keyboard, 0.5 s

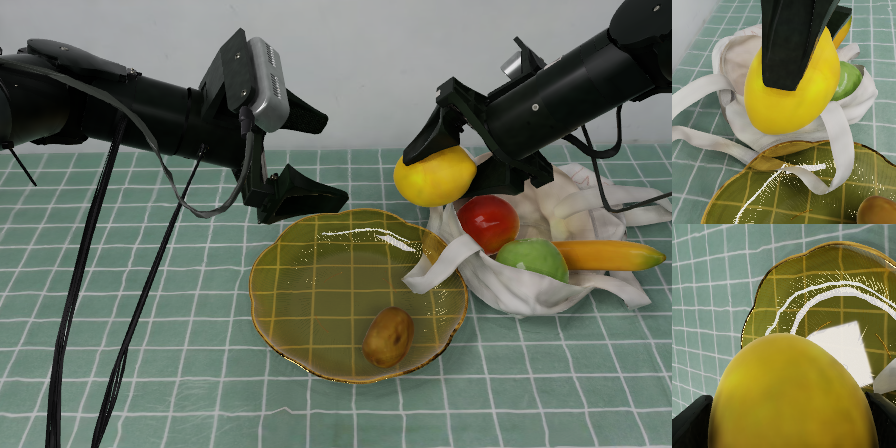R 95 366 428, -65 73 19, 74 67 -4, 61. L -19 331 406, 86 47 19, 17 7 -98, 100. Camera 546, -1 72 70, 100 2 0

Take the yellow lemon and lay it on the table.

R> a11 f2 s4 i1 q1 j2 x5
